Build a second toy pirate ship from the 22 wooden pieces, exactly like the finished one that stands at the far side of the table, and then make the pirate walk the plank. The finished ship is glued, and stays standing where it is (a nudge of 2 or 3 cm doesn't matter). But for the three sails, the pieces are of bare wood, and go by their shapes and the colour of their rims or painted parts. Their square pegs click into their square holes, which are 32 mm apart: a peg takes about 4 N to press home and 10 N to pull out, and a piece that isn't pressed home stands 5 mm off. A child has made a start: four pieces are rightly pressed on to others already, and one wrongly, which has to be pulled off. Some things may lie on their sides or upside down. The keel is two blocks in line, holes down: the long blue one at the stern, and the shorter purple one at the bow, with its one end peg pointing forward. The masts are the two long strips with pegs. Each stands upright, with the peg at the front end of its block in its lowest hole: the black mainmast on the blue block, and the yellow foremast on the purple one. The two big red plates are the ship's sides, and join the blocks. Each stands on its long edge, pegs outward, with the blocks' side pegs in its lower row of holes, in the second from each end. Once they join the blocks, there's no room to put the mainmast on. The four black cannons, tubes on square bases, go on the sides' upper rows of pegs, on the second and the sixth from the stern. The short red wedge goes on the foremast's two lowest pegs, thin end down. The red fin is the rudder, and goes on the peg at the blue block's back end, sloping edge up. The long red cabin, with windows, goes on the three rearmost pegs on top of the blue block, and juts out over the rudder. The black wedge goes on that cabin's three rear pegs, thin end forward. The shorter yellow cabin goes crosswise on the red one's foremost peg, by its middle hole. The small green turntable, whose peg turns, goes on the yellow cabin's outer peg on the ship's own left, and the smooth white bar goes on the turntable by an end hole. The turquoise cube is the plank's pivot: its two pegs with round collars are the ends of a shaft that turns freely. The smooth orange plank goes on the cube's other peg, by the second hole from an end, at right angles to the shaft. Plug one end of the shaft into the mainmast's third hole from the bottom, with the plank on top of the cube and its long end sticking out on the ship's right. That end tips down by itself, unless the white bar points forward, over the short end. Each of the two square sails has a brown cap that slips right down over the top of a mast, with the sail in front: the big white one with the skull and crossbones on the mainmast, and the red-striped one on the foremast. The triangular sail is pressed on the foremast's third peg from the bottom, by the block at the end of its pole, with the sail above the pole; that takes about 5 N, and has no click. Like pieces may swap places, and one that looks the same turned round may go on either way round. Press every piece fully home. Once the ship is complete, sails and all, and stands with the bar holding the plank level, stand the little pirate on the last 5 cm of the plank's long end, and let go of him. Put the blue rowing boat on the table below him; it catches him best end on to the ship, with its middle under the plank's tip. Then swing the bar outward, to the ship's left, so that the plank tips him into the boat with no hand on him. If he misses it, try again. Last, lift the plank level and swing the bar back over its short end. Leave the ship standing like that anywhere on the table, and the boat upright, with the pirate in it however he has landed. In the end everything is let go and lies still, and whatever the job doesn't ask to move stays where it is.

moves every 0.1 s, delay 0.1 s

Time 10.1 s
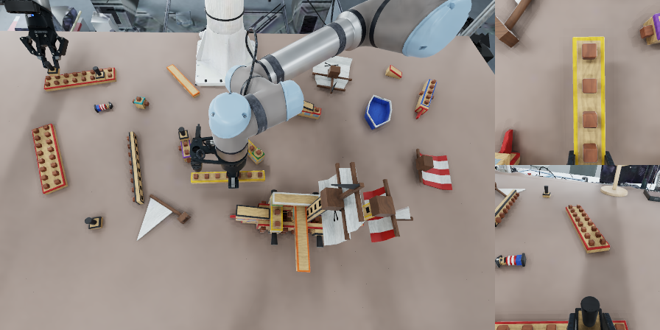C565 R330662417513559421403492479031 L495668315501600500496500600032

R505511503497496493490 L490516500
R502506501499498497490 L494508500
R501503500 L496504501
L497502501
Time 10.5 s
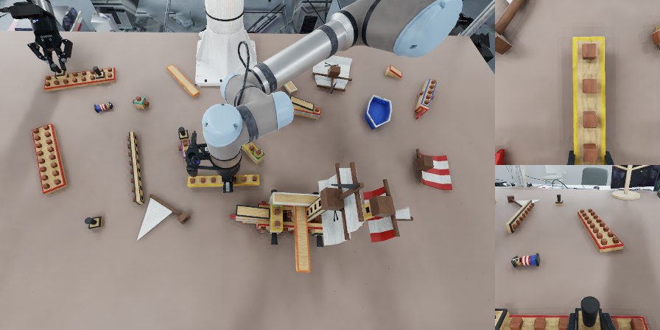C565 R332666418522555419403500474031 L492674315501600500496500600032

hold
hold
hold
hold
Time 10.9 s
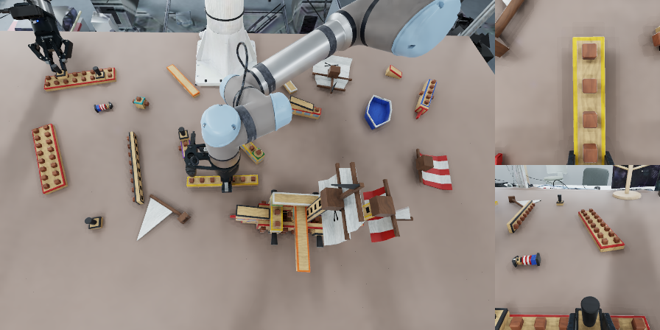C565 R333666418522555419404500474031 L491674315501600500496500600032

L501498500
L501498500
hold
L502500499
L503501499
L502501499
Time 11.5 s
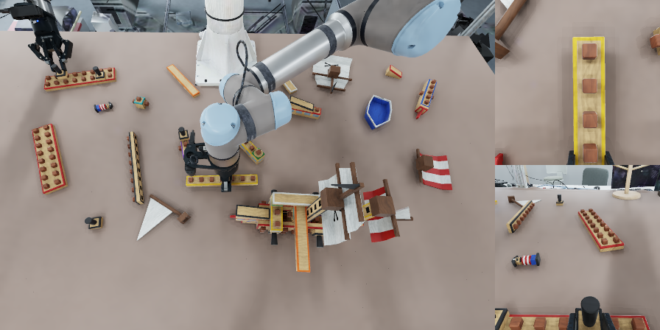C565 R332666418522555419403500474031 L491674315501600500496500600032

L502501499
hold
hold
hold
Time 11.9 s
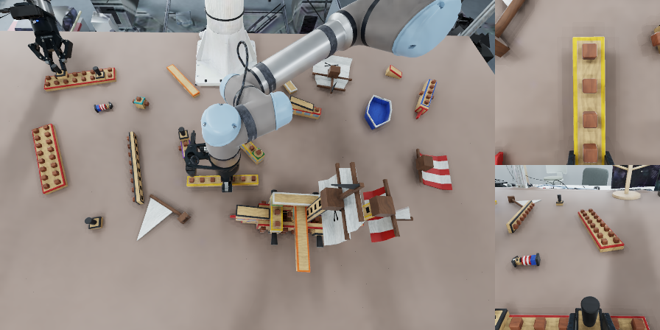C565 R333666418522555419403500474031 L491674315501600500496500600032

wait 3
L499501500
L499502500
L499503500
L499503500
L498503501
L498503501
L498503501
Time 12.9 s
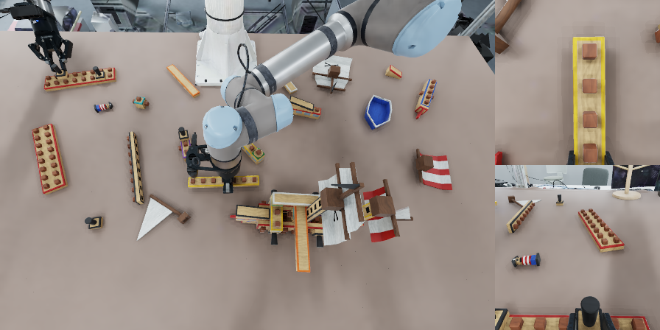C565 R333666418522555419404500474031 L492675315501600500496500600032

L497503501
L497503501
L497503501
L497503501
